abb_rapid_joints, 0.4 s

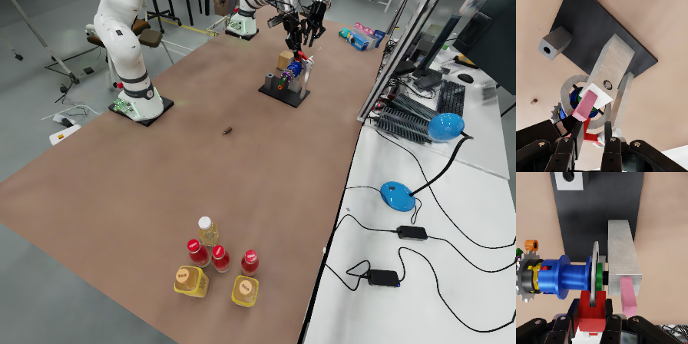R joints 63 32 -17 -87 -20 132 -112, 558 2 233, 47 -7 -88, 10 99 -3, 31. L joints -41 22 10 -103 -51 137 -123, 581 77 258, 7 -60 -80, 81 49 -31, 27. Camera 834 -1081 767, -20 53 -83, 89 44 6
T_ROB_R: MoveAbsJ [63.3,32.4,-17.0,-87.4,-19.8,132.0,-112.5], vmax, fine, tool0;
T_ROB_R: g_MoveTo 31.0;
T_ROB_L: MoveAbsJ [-40.7,21.9,9.6,-103.0,-50.8,137.5,-123.0], vmax, fine, tool0;
T_ROB_L: g_MoveTo 26.9;

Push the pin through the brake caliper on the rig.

T_ROB_R: MoveAbsJ [70.6,31.0,-23.6,-96.9,-33.1,142.6,-99.3], vmax, fine, tool0;
T_ROB_R: g_MoveTo 0.7;
T_ROB_L: MoveAbsJ [-43.5,15.0,8.5,-116.6,-61.8,148.2,-129.9], vmax, fine, tool0;
T_ROB_L: g_MoveTo 26.4;
